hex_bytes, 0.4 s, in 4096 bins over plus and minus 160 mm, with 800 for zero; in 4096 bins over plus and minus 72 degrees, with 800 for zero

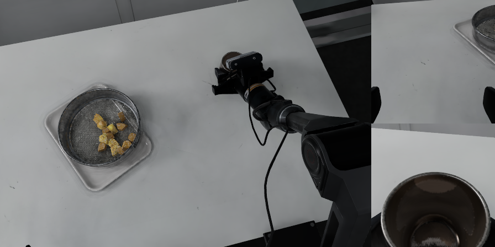R 130 719 457, -29 47 83, 94 0 33, 74. L -351 636 -23, -26 43 87, 97 8 25, 100. Camera 765, 0 93 38, 100 0 0

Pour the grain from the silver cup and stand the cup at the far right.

7F97FF805800800800AAA800800800800800800000
